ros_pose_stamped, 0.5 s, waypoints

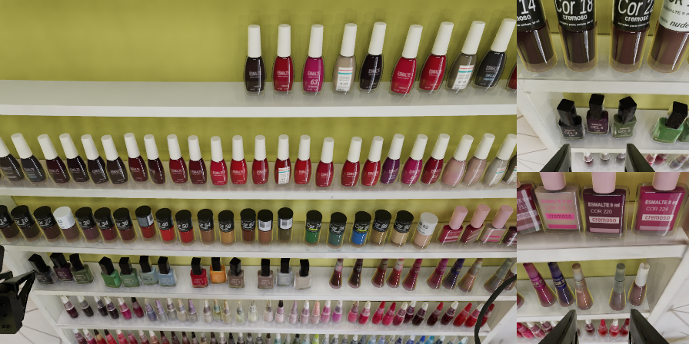R 391 -447 6, 92 -2 -39, -1 -100 2, 33. L 392 396 7, 93 4 -37, 3 -100 -3, 34. Camera 66 -16 503, 77 3 -63, 2 -100 -1
right_pose: {position: {x: 0.3909, y: -0.4467, z: 0.0062}, orientation: {x: 0.832, y: 0.000, z: 0.554, w: 0.013}}
right_gripper: {position: 0.0332}
left_pose: {position: {x: 0.3918, y: 0.3957, z: 0.0068}, orientation: {x: -0.827, y: -0.004, z: -0.561, w: 0.022}}
left_gripper: {position: 0.0339}

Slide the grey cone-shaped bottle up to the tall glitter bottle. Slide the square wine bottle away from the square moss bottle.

right_pose: {position: {x: 0.4184, y: -0.4723, z: -0.0544}, orientation: {x: 0.788, y: -0.007, z: 0.616, w: -0.011}}
right_gripper: {position: 0.0327}
left_pose: {position: {x: 0.4165, y: 0.4061, z: -0.0595}, orientation: {x: -0.789, y: -0.002, z: -0.615, w: -0.003}}
left_gripper: {position: 0.0332}
